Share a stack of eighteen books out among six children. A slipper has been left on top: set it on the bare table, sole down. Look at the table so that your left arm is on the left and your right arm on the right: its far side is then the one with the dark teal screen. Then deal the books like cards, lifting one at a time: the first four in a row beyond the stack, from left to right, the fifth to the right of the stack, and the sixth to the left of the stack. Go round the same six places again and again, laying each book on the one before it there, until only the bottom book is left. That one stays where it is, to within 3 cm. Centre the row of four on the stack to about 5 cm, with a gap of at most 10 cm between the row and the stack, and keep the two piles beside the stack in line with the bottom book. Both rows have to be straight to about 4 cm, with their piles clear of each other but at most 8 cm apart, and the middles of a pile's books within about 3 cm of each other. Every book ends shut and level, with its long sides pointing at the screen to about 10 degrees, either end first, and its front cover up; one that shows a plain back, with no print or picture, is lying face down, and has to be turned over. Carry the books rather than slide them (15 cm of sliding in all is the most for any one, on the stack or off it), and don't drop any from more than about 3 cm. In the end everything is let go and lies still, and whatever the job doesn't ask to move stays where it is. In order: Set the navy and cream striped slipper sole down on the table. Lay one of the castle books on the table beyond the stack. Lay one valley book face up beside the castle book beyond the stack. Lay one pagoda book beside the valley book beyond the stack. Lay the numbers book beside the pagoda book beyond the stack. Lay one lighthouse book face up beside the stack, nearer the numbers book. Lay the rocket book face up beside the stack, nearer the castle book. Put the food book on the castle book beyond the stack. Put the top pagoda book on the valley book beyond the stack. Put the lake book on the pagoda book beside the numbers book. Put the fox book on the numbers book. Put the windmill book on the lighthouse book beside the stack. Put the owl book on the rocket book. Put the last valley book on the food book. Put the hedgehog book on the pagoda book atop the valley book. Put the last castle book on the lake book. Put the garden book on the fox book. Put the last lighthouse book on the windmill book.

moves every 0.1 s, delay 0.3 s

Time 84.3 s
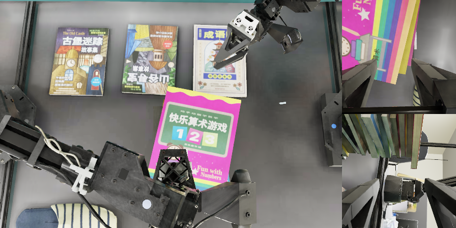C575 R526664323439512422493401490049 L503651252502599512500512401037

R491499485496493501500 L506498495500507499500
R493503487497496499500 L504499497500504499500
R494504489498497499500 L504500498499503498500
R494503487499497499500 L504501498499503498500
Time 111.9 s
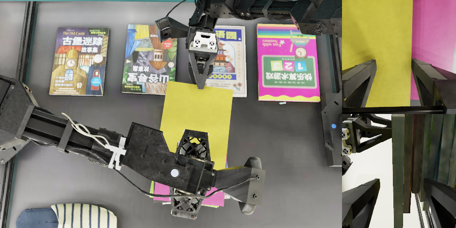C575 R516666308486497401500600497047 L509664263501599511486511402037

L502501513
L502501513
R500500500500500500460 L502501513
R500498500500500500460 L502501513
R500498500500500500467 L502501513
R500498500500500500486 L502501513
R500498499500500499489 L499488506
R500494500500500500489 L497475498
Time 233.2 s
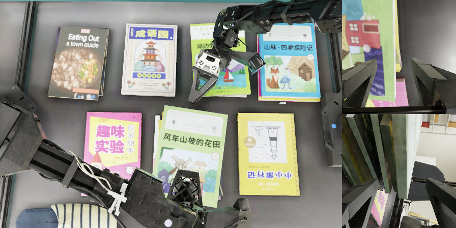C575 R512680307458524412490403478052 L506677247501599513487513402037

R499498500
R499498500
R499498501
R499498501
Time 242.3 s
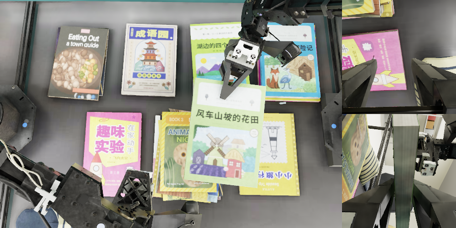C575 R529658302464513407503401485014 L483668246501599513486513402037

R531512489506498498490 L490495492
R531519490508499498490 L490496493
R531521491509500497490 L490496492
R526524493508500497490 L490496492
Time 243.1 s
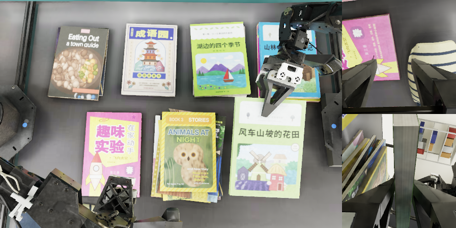C575 R551665294470529409502405469014 L475668243501599513486513402037

R507514498501500499490 L494498494
R506513499 L495497494
R506513498 L496497495
R505512498499500497490 L496497495
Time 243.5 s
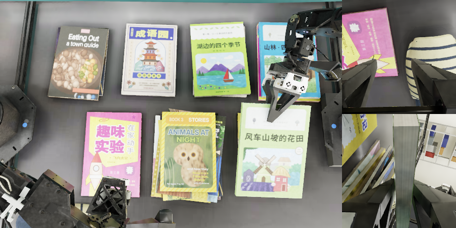C575 R555671293470536411501407462014 L473668242501599513486513402037

R505511498 L497497495
R505511498 L497497495
R504510498 L497497495
R504507498 L498497496
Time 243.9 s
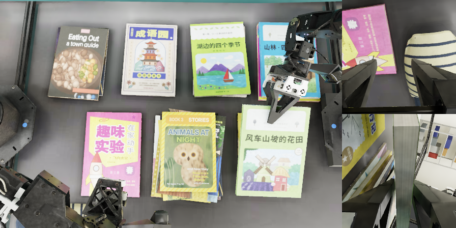C575 R556674293470538412501408460014 L471668242501599513486513402037

R503504498 L499497496
R503504498 L501497496
R503504498 L500497496
R503503498 L500497496
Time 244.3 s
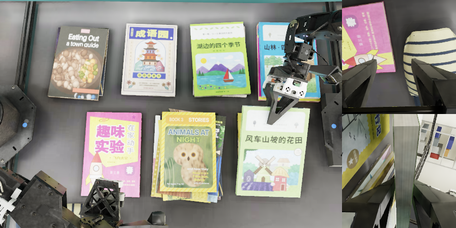C575 R557676293471538412500408460014 L470668242501599513486513402037

R501502499 L501498497
L501498498
L501498498
L501498499
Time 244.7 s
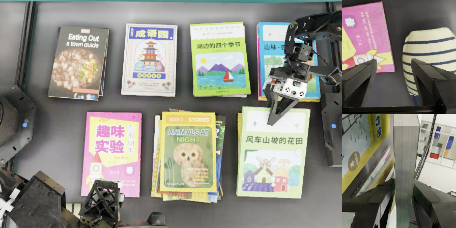C575 R557677292471538412499408461014 L470668241502599512486513402037

hold
L501499499
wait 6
R501504497501498500490 L507500500500499500500
R502509495501497499490 L514501500
R502511496504497497514 L518502501501498501500
R500512497506499495500 L520507504501497502500
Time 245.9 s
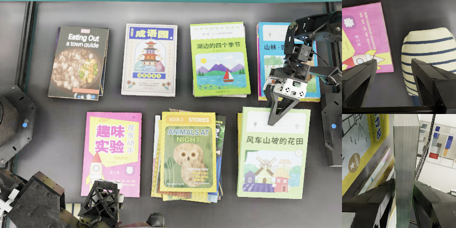C575 R557677292471537412499408462014 L470667241502599512486512402037

R500511497508500494510 L520508506501497502500
R499511499510500495500 L520509506501498502500
R499510499511500495513 L520509506501498502500
R499510500511500495513 L520509507502498502500
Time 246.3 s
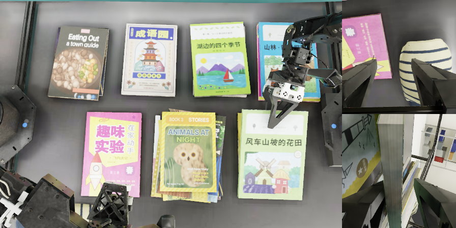C575 R558681291474541413496409459026 L476666240503599511488511401037

R500509500510500495520 L520509507501497502500
R499509501510500496514 L520509507501498502500
R499508506509500496515 L520510508501498502500
R499506511508500497508 L519510508501497502500
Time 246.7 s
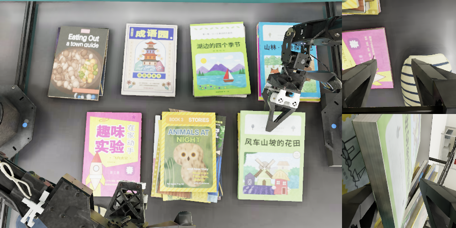C575 R557684291476551418489414450042 L483667240503599511490511401037

R499502523506500499500 L519509509501497502500
R498498533505500500500 L519510509501498502500
R497497539503500500500 L519510510501498502500
R498497539 L519509510
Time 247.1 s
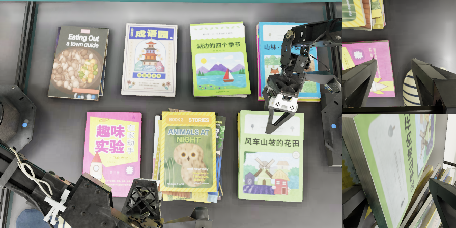C575 R558687292479558422485419444059 L489668242502599511492511401037

R494486530501501501500 L519510510501497502500
R489475522 L519511511501497502500
R476476515499504502500 L518511511501498502500
R465480512499505504500 L517511512
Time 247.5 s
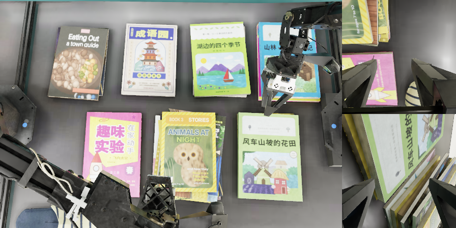C575 R558685304479559422485420443059 L495669243502599511494512401037

R470488508500504503500 L512508510501498501500
R467493504498504503500 L510509509
R461497504497505503500 L509509508
R455498504497506503500 L510509509501498501500
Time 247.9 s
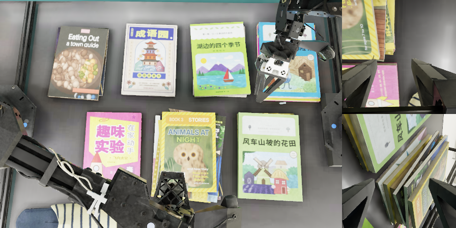C575 R551678309474557422483418446059 L501671246501599512496512401037

R454498503497506503500 L510510511
R453498503497506503500 L511510511
R453498503496506503500 L510510510501498502500
R452498502496507503500 L509511510
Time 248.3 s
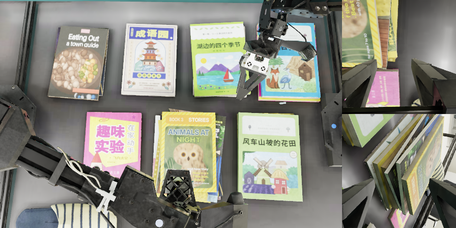C575 R539678310468551421481414452059 L504672247501599512497512401037

R452498502496507504500 L508512510
R455497501497506504500 L508511509
R460499499498506503500 L506511507
R466502497498505503500 L505512507
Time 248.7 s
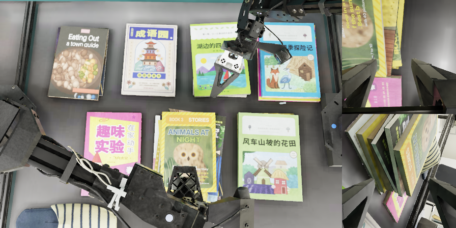C575 R524678310460545420479411460059 L507674248500599512499512401037

R471502496499504503500 L505511507
R478500497500503502500 L503510507
R482501497 L502509506
R486503496 L503509507
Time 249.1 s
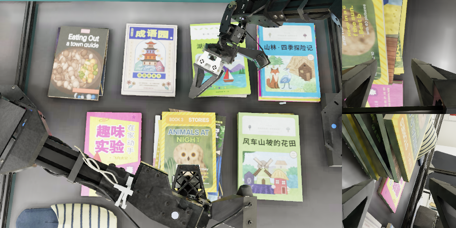C575 R513680310454540420479408466059 L508677249500599512499512401037

R487502495 L503510507
R488502495 L503509507
R489501496502500502500 L502508506500499501500
R489501496501500503500 L502508507
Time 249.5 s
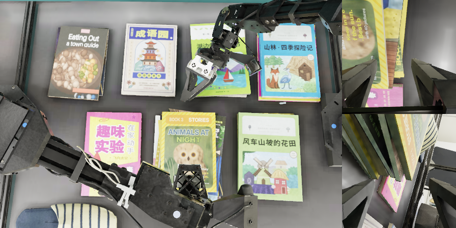C575 R509682308453539421478408468059 L509678249500599512499512401037

R489501496501501503500 L502508507
R490500497502501502500 L501508506
R492497498503500502500 L500509506
R493496499503500502500 L500508505
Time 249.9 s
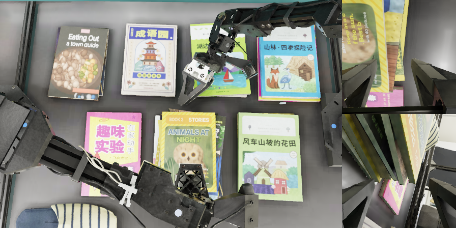C575 R507684307452538421478407469059 L510679250501599512499512401037

R494495501502500502500 L500507506
R494495501502500502500 L500505504
R494495501502500502500 L499504503
R495496500 L499503501
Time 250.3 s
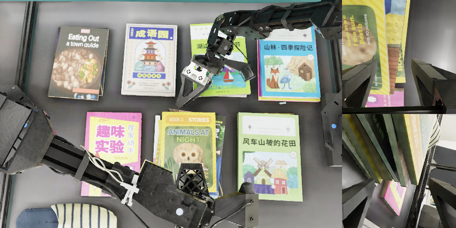C575 R506685306452538421478408469059 L510680250500599512499512401037

R497497499 L499502501
R498497500
R499497501
R499497501
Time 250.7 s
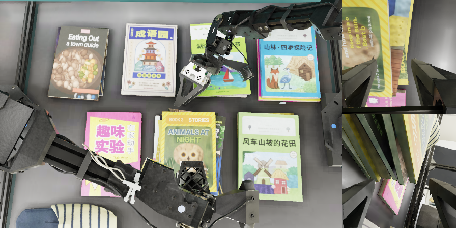C575 R505685306452538421479408468059 L510680251500599512500512401037

R499498500
R500498500
R500498500
R500498500
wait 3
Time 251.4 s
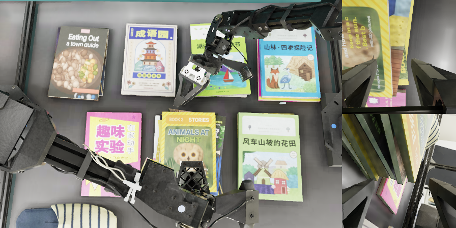C575 R505684306451538421479408468059 L510681251499599512500512401037

L499503500
L500506500
L500507500
L500506500
L500505500
L500505500
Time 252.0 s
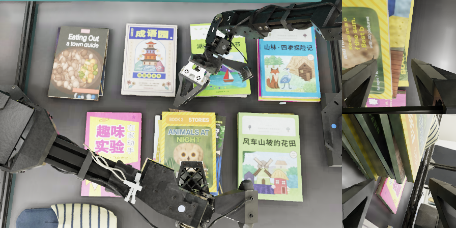C575 R505684306451538422480408467059 L510682251499599512499512401037

L500504500
L500504501
L500504499
L500500500
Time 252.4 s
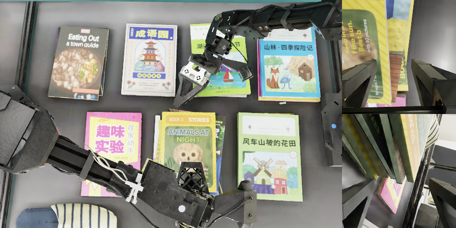C575 R505684306451538422480408467059 L510684251499599512499512401037

L500500500
L500499500
hold
L500499506
L500499513
L500499519
L500498524
L501499531
L502500533
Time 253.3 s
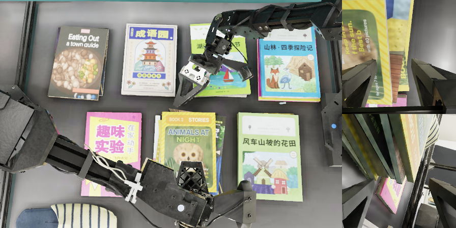C575 R505684306451538422480408467059 L510684252500599512498512401037

L502499532
L501500524
L501500524
L502499524
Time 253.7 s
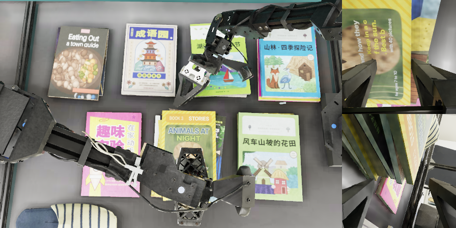C575 R505684306451538422480408467059 L510684259500599511497511401037

L501500526
L502500525
L502500524
L502500523
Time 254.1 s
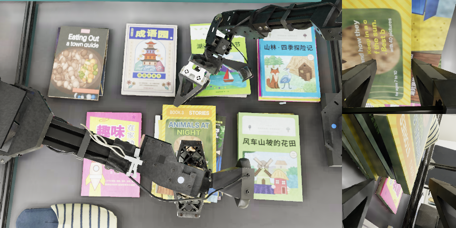C575 R505684306451538422480408467059 L510684262500599511497511401037

L502500524
L501500522
L501500520
L501501517
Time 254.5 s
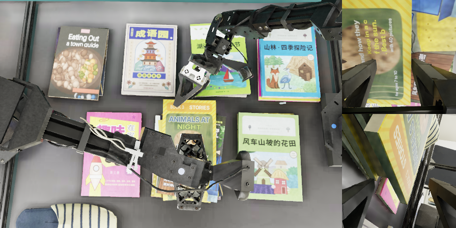C575 R505684306451538422480408467059 L510684265500599511497511401037

L502500515
L500500514
L501500514
L501500514
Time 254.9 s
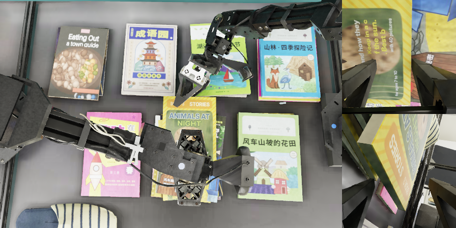C575 R505684306451538422480408467059 L510684267500599511497511401037

L501500513
L501500514
R499489500 L501500514
R500478500 L501500514
R499475497497500502500 L501500514
R499478496495500504500 L501500514
R498481493493500504495 L501500514
R497478490492499505495 L501501514
R497481489493498506490 L501502514
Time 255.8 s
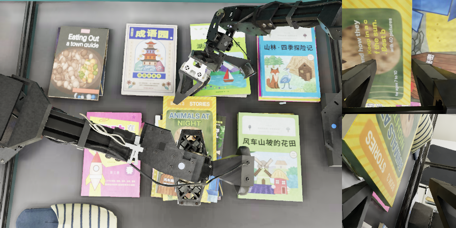C575 R505679306451537421480407469060 L510684267500599511497511401037

R497484489494498507492 L500503514
R498489490497498508481 L498491508
R500495490499497508484 L496478501
R500497492500498506491 L496477498
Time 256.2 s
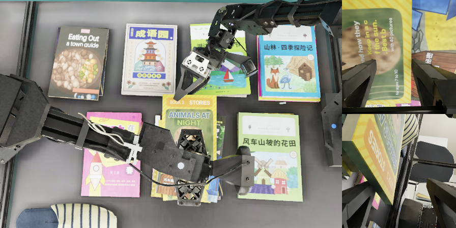C575 R504674306448529420485404475053 L510683267501599511497511401037

R501501495500498505485 L492472487
R502503500500499505486 L487468475499500497500
R501503501500499504493 L488471475499501496500
R501504502499500501477 L481478472499501497500
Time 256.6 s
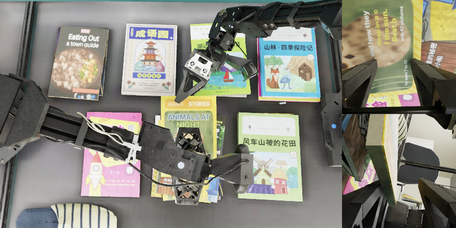C575 R504672304448524418494403475033 L508681268496599513499513401036

R501505502499501500477 L474484472
R500504502499501500490 L474486474
R500504502499501499491 L472487472
R500503502499501499491 L469488473
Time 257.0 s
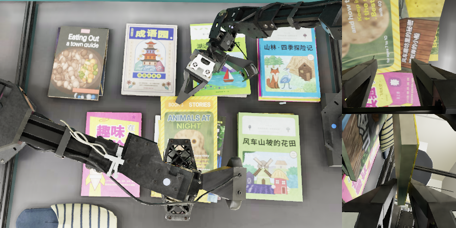C575 R505671304448522418500403474010 L502675261497599513499513401036

R500502502 L470489475
R500502501 L468490476
R500500501 L465491477
R500500502 L468492480
